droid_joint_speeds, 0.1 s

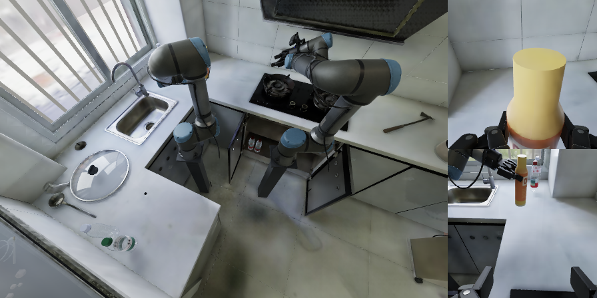R joints -87 -88 -116 -39 142 -56, 506 -202 329, 25 81 -53, 95 -30 -1, 87. L joints -63 -98 -125 0 45 35, 636 265 262, 78 -42 -46, -48 -88 -1, 57. Camera -562 7 977, 52 7 -85, 8 -100 -3

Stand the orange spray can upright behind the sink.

[0.00, 0.00, 0.00, 0.00, 0.00, 0.00, 0.01, 0.52, 0.02, -0.15, 0.18, 0.10, -0.13, 0.80]
